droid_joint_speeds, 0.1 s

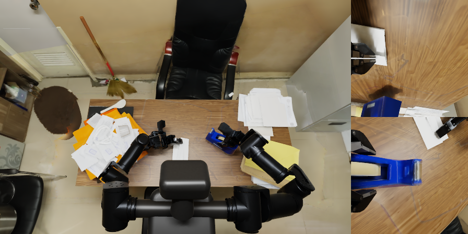R joints -10 -60 35 -116 -24 54 31, 375 -267 104, 23 35 -91, 84 -54 0, 63. L joints -17 20 -35 -73 99 52 21, 374 -10 34, 13 -72 -68, 12 -67 73, 2. Camera 40 23 1342, 36 0 -93, 1 -100 0

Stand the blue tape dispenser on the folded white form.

[-0.12, -0.04, 0.25, -0.18, 0.26, -0.06, 0.22, 0.79, 0.00, 0.00, 0.00, 0.00, 0.00, 0.00, 0.00, 0.97]
